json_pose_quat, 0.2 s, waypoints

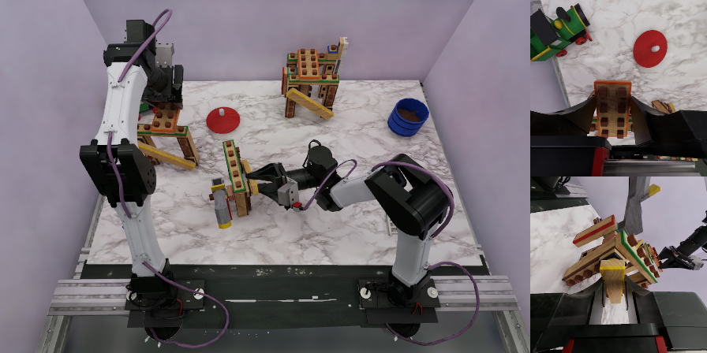R 269 79 126, -20 98 -3, 59 14 80, 31. L 496 320 195, 49 -3 -87, -5 -100 0, 63. Camera -107 49 848, 48 -1 -88, -1 -100 0
{"right": {"position": [0.269, 0.079, 0.126], "rotation": [0.286, -0.161, -0.699, -0.635], "gripper": 0.031}, "left": {"position": [0.496, 0.320, 0.195], "rotation": [0.008, 0.966, -0.026, 0.256], "gripper": 0.063}}

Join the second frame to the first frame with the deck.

{"right": {"rotation": [0.287, -0.160, -0.699, -0.635], "gripper": 0.021}, "left": {"position": [0.495, 0.320, 0.195], "rotation": [0.010, 0.967, -0.029, 0.254], "gripper": 0.022}}
